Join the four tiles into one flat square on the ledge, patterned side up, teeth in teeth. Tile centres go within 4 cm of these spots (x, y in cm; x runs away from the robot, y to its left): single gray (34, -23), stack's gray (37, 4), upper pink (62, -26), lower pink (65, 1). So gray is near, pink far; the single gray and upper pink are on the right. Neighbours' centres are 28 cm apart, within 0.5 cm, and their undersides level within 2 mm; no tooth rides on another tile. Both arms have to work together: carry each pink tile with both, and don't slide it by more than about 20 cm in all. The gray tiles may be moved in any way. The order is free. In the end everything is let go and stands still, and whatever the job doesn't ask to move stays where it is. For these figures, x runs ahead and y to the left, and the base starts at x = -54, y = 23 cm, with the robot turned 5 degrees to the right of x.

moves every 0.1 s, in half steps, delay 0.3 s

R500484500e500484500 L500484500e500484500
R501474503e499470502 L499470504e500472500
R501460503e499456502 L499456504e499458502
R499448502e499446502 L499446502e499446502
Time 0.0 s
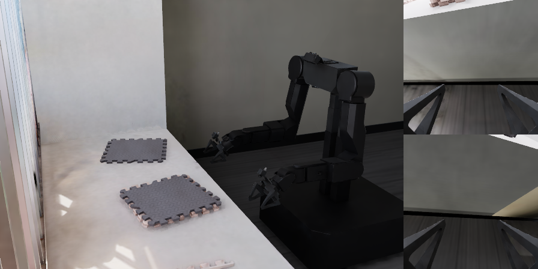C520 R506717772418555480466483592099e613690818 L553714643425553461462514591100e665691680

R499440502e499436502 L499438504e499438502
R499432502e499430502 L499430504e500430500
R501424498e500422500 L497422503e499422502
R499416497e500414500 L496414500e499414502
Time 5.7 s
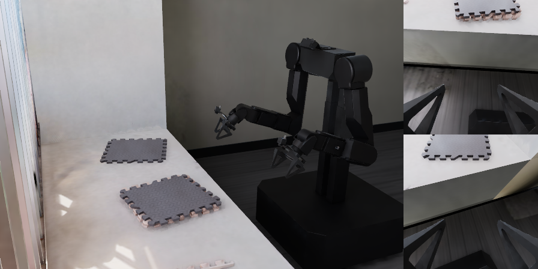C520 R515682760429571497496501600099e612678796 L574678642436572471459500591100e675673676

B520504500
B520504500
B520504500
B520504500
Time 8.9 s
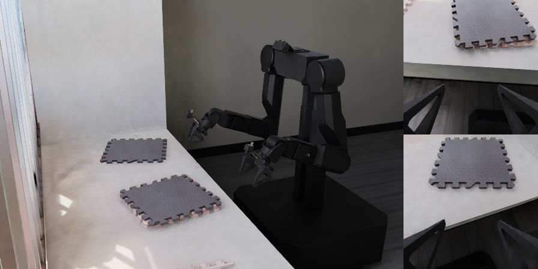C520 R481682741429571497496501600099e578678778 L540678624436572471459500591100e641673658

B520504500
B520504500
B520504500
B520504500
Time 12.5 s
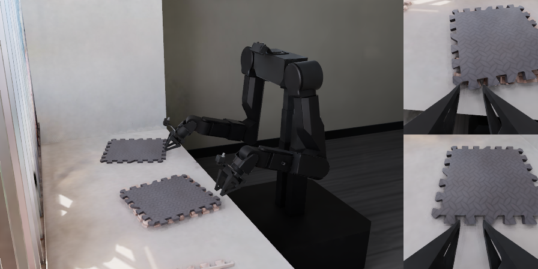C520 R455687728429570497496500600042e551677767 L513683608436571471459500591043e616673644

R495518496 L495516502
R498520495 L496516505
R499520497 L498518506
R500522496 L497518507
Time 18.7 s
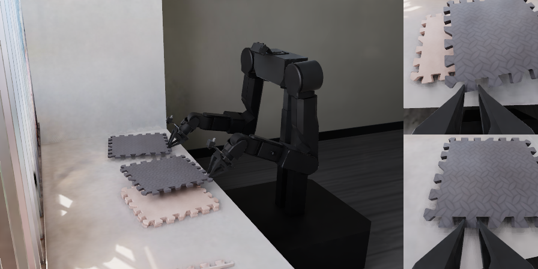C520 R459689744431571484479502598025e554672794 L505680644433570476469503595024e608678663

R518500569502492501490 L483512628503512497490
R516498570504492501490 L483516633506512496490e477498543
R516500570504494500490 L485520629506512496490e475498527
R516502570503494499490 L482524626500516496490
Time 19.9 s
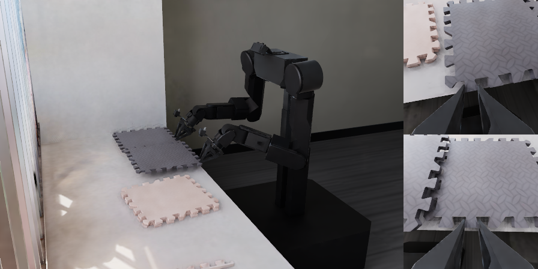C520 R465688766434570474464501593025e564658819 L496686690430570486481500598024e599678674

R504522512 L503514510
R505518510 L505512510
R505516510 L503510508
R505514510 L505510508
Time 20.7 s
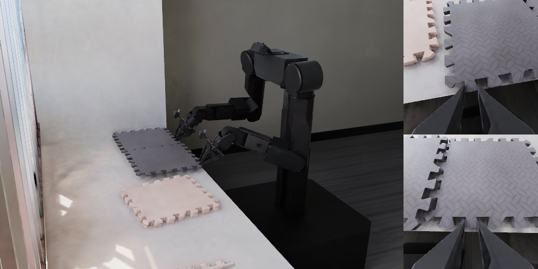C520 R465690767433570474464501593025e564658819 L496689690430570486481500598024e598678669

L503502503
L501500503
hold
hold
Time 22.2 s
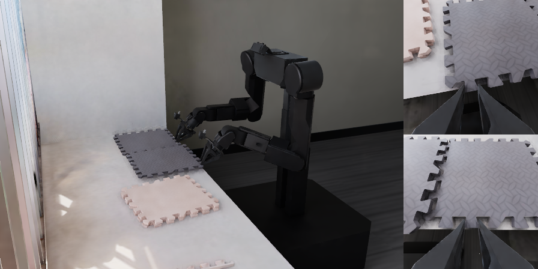C520 R465692768434571475465500594025e565658819 L498690692434574487481499598024e597678670

R499498497 L492500493
R499498497 L490500492e478496474
L490502492e474494468
L487500489
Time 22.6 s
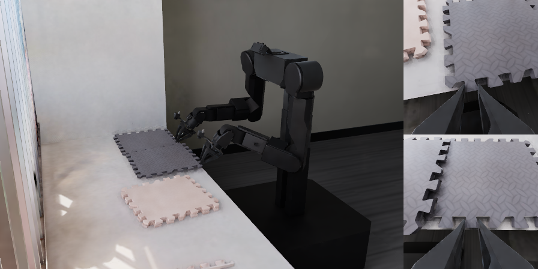C520 R465692768434571475465500594025e565658819 L497689693434574489482499598024e593678666

R499496497 L491502490
R499496497 L490502492
L491502490
L489502489e479494477
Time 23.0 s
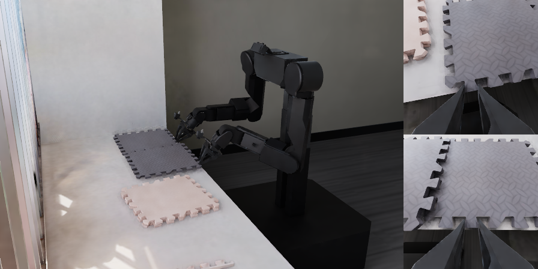C520 R465692768434571475465500594025e565658819 L496689693434575488482499598024e590678664

L489498489e476494474
L493500491
L500502496
L504502500
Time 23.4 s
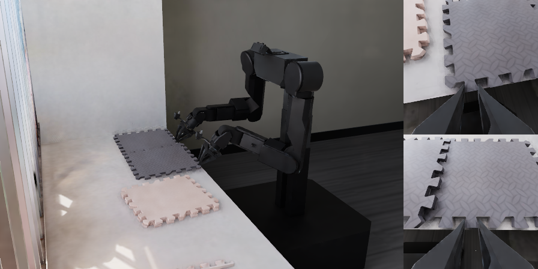C520 R465692768434571475465500594025e565658819 L495690692435575489482499598024e589677662

L506502500
L506504500e497496486
L511504500e498496482
L502506494
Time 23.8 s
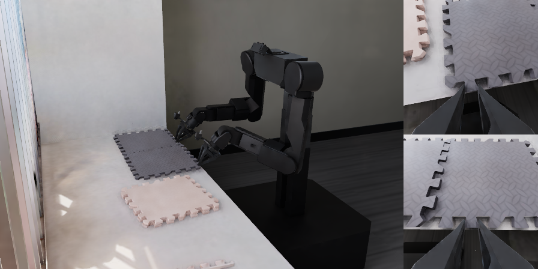C520 R465692768434571475465500594025e565658819 L495690692435575488482499598024e588677661

L493504491
L489504489497500501490
L487504489
L491502490
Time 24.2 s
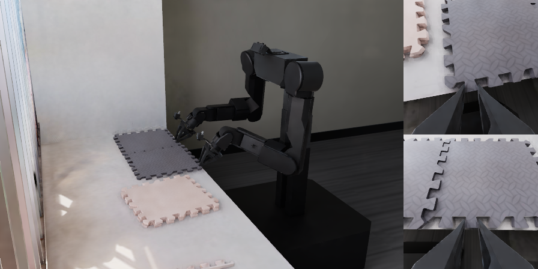C520 R465692768434571475465500594025e565658819 L496692693434575489481499598024e588677660

L493500491e486494486
L493498491e488494487
L493498491
L496496494
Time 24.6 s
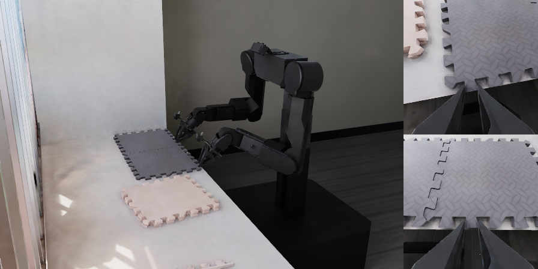C520 R465692768434571475465500594025e565658819 L495692693434574488481499598024e588677659

L497496497
L497496497
L497498497
L499498497
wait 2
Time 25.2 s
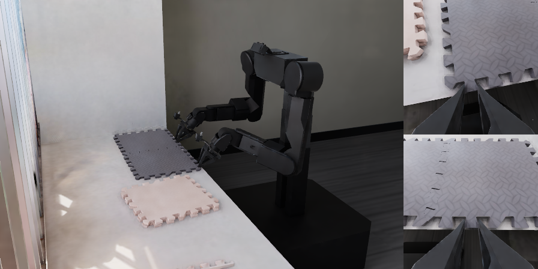C520 R465692768434571475465500594025e565658819 L495693692434574488482500598024e587677658

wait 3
R500498500501500498518 L501496498498500499519
R500496500501500498518 L501496498498500499519
R498484499500500500517 L498484499499500502518
R498472499 L501474503
R500448483 L502456494
R499432468 L501436485e483492478
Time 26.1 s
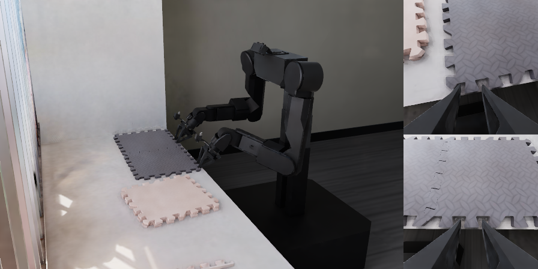C520 R466692769435572476465500594041e564658819 L495692691435575487482501598042e586676657

R502428428497492507500 L504438456e496490460
R507438391497488507500 L509448433500498506500
R520464369494488504500 L517472421501494503500
R520476369492488503500 L516484425
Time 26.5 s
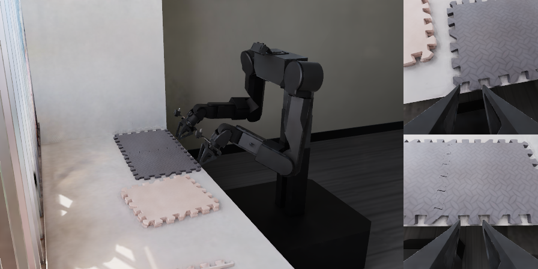C520 R467686766436573477466499594041e563659818 L495686689436575487481501598042e585676654

R520486375495488502500 L515490427500498504500
R518486380497488503500 L517488423499496504500
R519486377496488500500 L520492424
R520490379496490500500 L519492428501498503500e544486459
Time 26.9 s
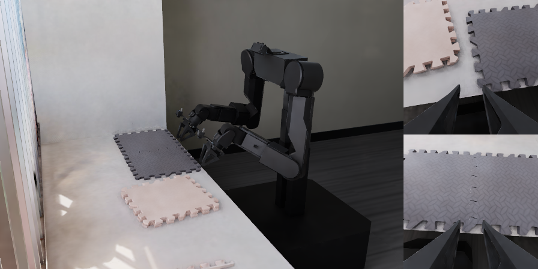C520 R471682741436572473459498591041e558668804 L498682672434574485478501598042e589673642

R518492379496490500500 L520492424499496502500e545484461
R519500383499490497500 L524498430502494501500
R518502385499492497500 L524500430
R518502385499492497500 L523500428500498500500
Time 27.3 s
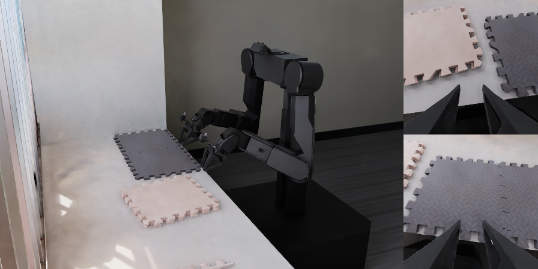C520 R475680718437570467453499588041e554674788 L500681655434573483475501597042e596670631

R521506382500490496500 L524498426500496500500
R519506383501490498500 L525500428
R518504385501490498500 L525500428500496500500
R521504384501490496500 L524500426
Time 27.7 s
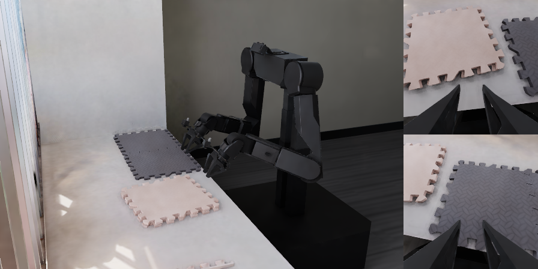C520 R479679699438570464449500586041e552677773 L502681642433572481473501596042e602666623

R519504383501490498500 L523504428501496498500
R519504383501490498500e455482427 L525506424
R520512386503490499500e448478433 L527516425499496497500
R517514382504488501500 L526520420497494497500e541476483
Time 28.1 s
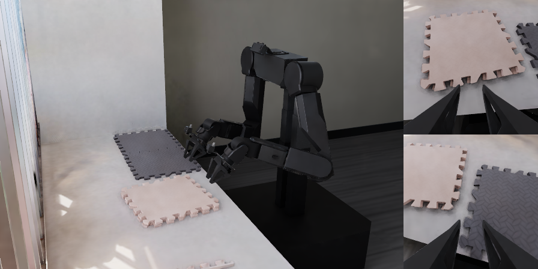C520 R483679674441570459443501582041e548676755 L505679625432571480471499596042e610659614

R516522412503492497500 L523528445500496496500
R516528442504494495500e469482469 L518532464
R501526481e467490498 L514532490
R490520498506496502500 L511526500
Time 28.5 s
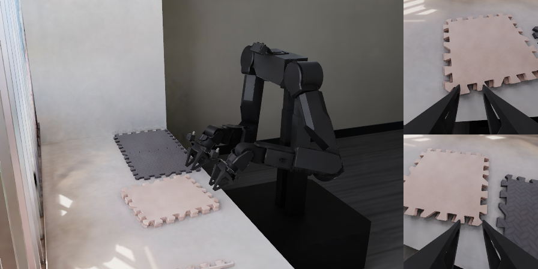C520 R486680655443569456439501580041e543674743 L508680612432570477469501595042e615655610

R492516510 L509518505
R494514510 L509516510
R495510509 L509514510
R495510509 L509512510
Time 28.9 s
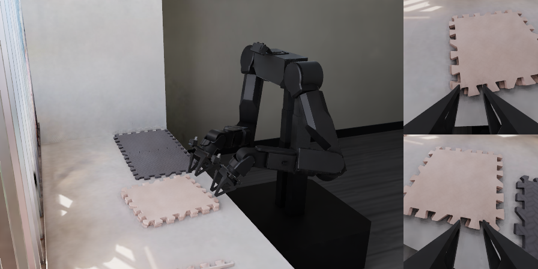C520 R488682648445570454438502578041e540672739 L509683608433570476468501595042e617654609

R495510509 L509512510
R495508509 L509512510
R496504505 L505508508
L502504507
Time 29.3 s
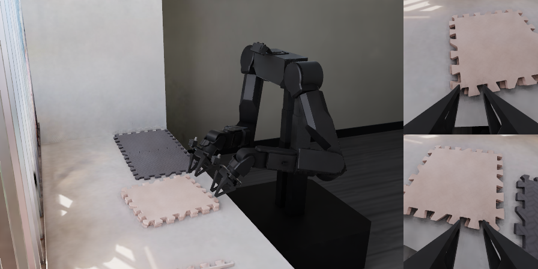C520 R488683649445570455438501578041e540672739 L509684608433570476468501595042e617654609

hold
hold
hold
hold
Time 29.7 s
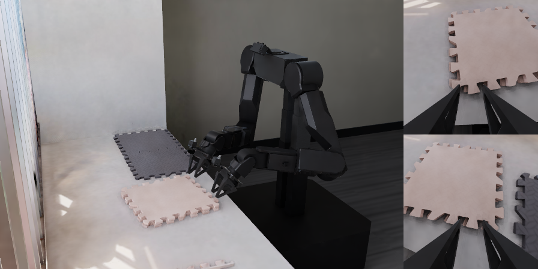C520 R488684649445571455438501578041e540672740 L510685608433571477468501595042e618654609

R497496501
hold
R498496499
hold
hold
hold
R501502503 L501500503
hold
R501504503
hold
R501504503
R501504503
R502504501
R502502501
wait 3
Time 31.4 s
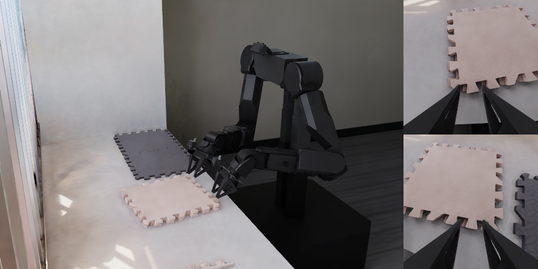C520 R487684649445571455438501578041e540672740 L510685609434571477468501595042e618654610

R504504501500496500500 L500500500
R506506502500492500500 L501502503
R504508506501490503500 L502504505
R505504504499488502500e463492529 L502506505
R508508501500492500500e462490522 L502512505
R499498497501494509500 L501516503
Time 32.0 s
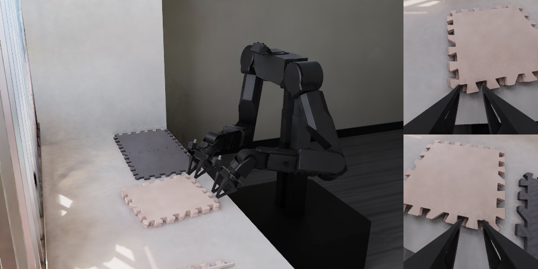C520 R487686650447571454434500575041e538672742 L510685609433571477468501595042e618654610

R498490489498498506500 L504520501
R506498490 L504520501
R506504490e478490500 L502518501
R506506490e475490503 L502518501
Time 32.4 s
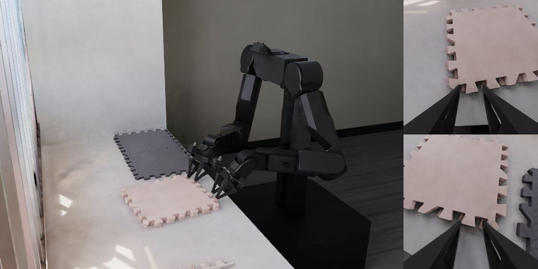C520 R488690652448571452433500574041e534672746 L510687609433570477468500595042e618655611

R501500492502496507500 L504516501
R497498497 L504512501
R504500495 L504508501
R506498496 L502504501
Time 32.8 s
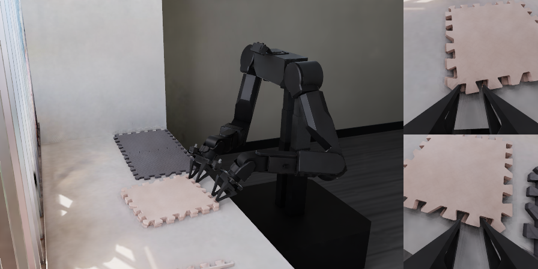C520 R488691650448571452433501574041e533671746 L510689609433571477468500595042e618655611

R506496496 L502504501
R506496496 L502504501
R504496495 L502504501
R501496496 L502504501
R501496498
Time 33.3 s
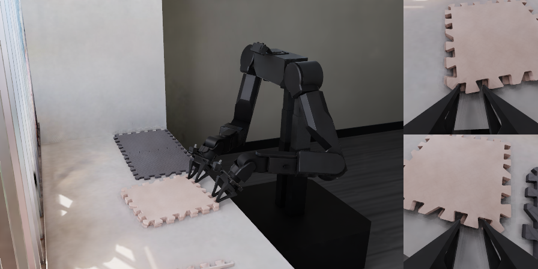C520 R488691650448570452433501574041e532671746 L510690609433571477468500595042e619655612

R499496497
R498496499
R498496499
R498496499
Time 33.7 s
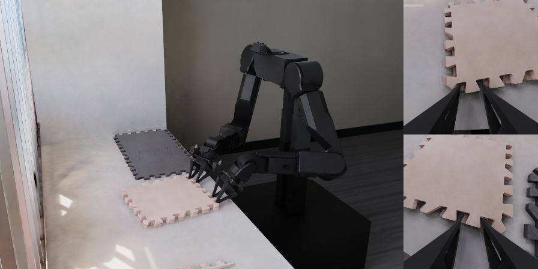C520 R489691650448570451432501573041e532671746 L510691609434571477468501595042e619655612

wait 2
R498496499 L499498502
R496494500 L499498504
R496494500 L499498504
R497496501e488494504 L499496502
R499498502501500498460e490494505 L500496500502498501460
R499498502500498500460 L500496500502498501460
R500496500498500499473 L500496500500500500473
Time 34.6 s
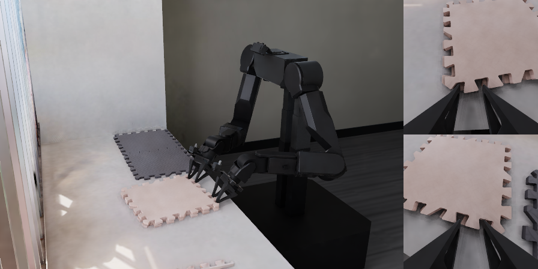C520 R488690650448570451432501574041e531671746 L510691610434571477468501595042e618656612

R502498501499500497477 L499496502500500500477
R502498501499500497477 L498494499499500502477
R500498500500500500477 L498496499500500500477
R500488500 L501488498
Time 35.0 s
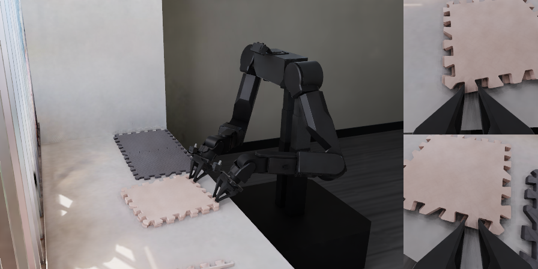C520 R488691650448570452432500573024e530670746 L510691610434571477468501595024e618656612

R500478500 L498476499
R498458499 L498458499
R499444497 L497442497
R496452494e475486497 L493452497
R494466493494500504490e477488498 L490466494497502507490
R496480494 L493480497
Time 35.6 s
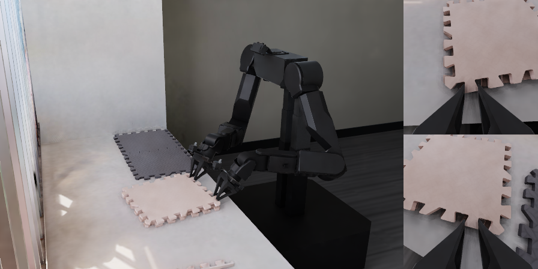C520 R489687651450573453432500573024e529670746 L512688611436574478467500594024e618656612

R497484497 L496486499
R499486497 L496486499
R499486497 L496486499
R497486497 L497488497
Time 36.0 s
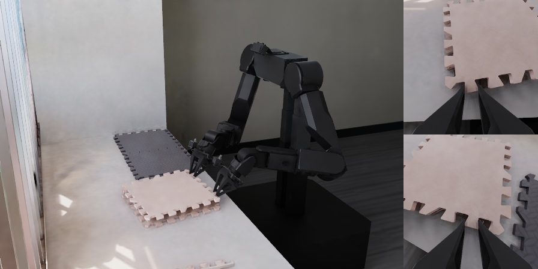C520 R488685650449572452432500573024e527669746 L511685611435572477467500594024e618655611

R498488495 L497490497
R500490496 L499492497
R501494498 L498496499
R501496498
R501496498
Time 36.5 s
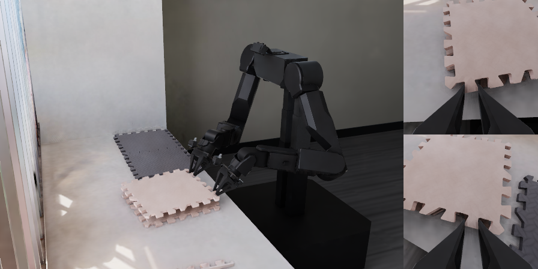C520 R488684650449571452432501573024e526669746 L511684611434572477467500595024e618655611

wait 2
B504497500
B506493500
B509488500
B511485500
B511483500
B512482500
B511482500
